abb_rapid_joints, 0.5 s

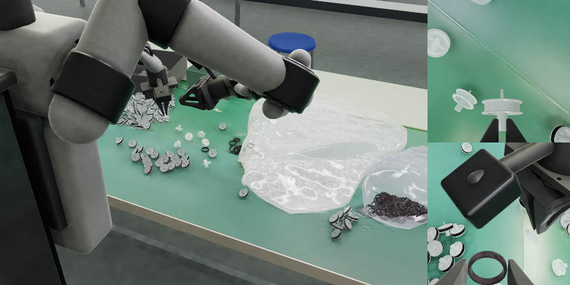R joints -42 49 -58 -94 34 -7 -54, 434 -28 170, -6 89 -46, 100 7 1, 24. L joints -50 31 -59 -77 -30 -18 -68, 491 75 78, -1 -14 -99, -61 78 -10, 4. Camera -441 -506 692, 76 34 -55, 41 -91 0
T_ROB_R: MoveAbsJ [-42.0,48.8,-57.8,-93.9,34.0,-6.8,-54.4], vmax, fine, tool0;
T_ROB_R: g_MoveTo 23.9;
T_ROB_L: MoveAbsJ [-49.7,30.6,-58.8,-77.2,-29.6,-17.6,-67.8], vmax, fine, tool0;
T_ROB_L: g_MoveTo 4.2;

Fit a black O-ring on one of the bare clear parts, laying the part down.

T_ROB_R: MoveAbsJ [-35.1,41.8,-56.7,-90.7,34.7,-10.4,-48.0], vmax, fine, tool0;
T_ROB_R: g_MoveTo 14.1;
T_ROB_L: MoveAbsJ [-47.2,39.3,-54.5,-81.1,-10.5,-15.1,-67.9], vmax, fine, tool0;
T_ROB_L: g_MoveTo 0.0;
